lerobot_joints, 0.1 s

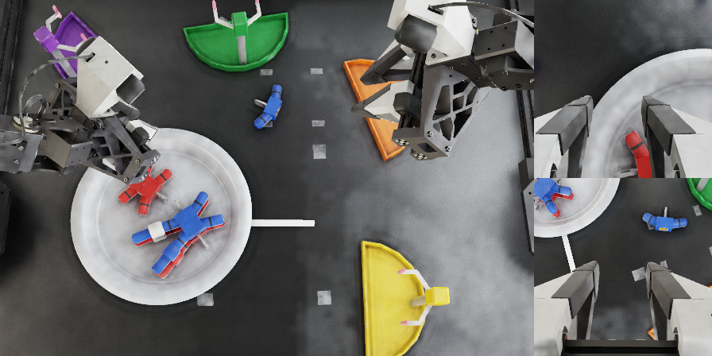R joints -14 -25 33 -1 41 4, 92 -105 260, 16 63 -76, 96 -29 -4, 33. L joints 8 -11 55 52 28 -81, 125 167 95, 43 -39 -81, -68 -73 -1, 33. Camera -160 2 802, 28 0 -96, 0 -100 0
{"right_j1.pos": -14.2, "right_j2.pos": -24.7, "right_j3.pos": 32.6, "right_j4.pos": -0.9, "right_j5.pos": 40.7, "right_j6.pos": 3.8, "right_grip.pos": 50, "left_j1.pos": 8.4, "left_j2.pos": -11.3, "left_j3.pos": 55.2, "left_j4.pos": 52.4, "left_j5.pos": 28.1, "left_j6.pos": -81.1, "left_grip.pos": 52}

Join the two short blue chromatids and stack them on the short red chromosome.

{"right_j1.pos": -15.8, "right_j2.pos": -27.9, "right_j3.pos": 35.9, "right_j4.pos": -5.1, "right_j5.pos": 42.5, "right_j6.pos": 8.8, "right_grip.pos": 52, "left_j1.pos": 8.4, "left_j2.pos": -9.2, "left_j3.pos": 53.0, "left_j4.pos": 54.4, "left_j5.pos": 27.8, "left_j6.pos": -83.9, "left_grip.pos": 53}
